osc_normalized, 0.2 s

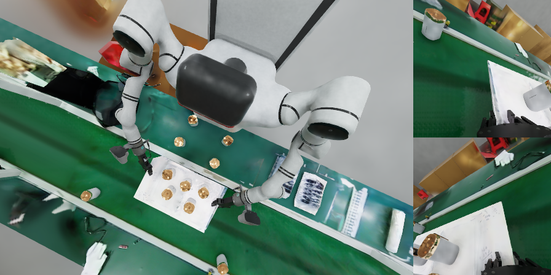R 401 -212 79, 65 38 -66, -2 -86 -51, 27. L 405 175 81, 62 -43 -65, -5 -85 52, 28. Camera 189 24 896, -9 -5 -99, -42 91 0

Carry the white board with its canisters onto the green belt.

[0.076, 0.000, -0.083, 0.000, 0.000, 0.000, 0.35, 0.075, 0.000, -0.080, -0.002, 0.000, 0.003, 0.29]
